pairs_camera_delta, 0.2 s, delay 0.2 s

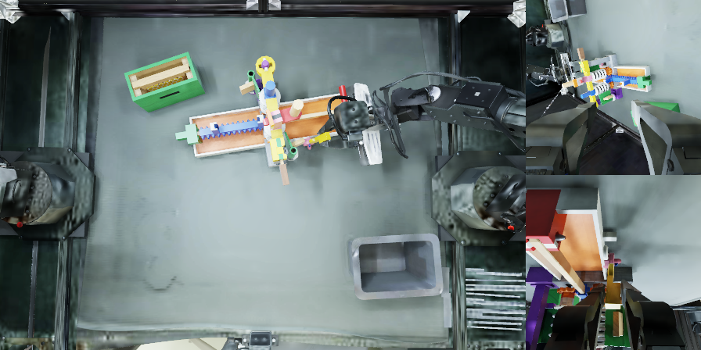R 126 -76 657, -70 17 70, 16 98 -8, 16. L -316 1 385, 72 6 69, -69 0 72, 35. Camera 717, 0 -7 -100

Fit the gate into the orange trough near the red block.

R: position x=+9 y=+1 z=+5 rotation rx=+0.1 ry=-0.2 rz=-0.2 grip=-3 | L: position x=+8 y=+2 z=+7 rotation rx=-0.6 ry=-2.2 rz=-0.1 grip=+1
